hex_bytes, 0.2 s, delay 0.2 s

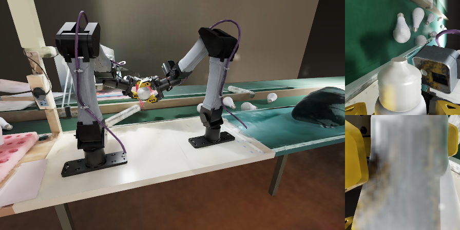R -144 204 812, -92 34 -21, 31 93 18, 66. L -164 199 866, 81 36 47, 37 -93 7, 48. Camera 366, 0 37 93, 100 0 0

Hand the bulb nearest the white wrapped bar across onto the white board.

8008008008008008004EB8008008008008008008BC
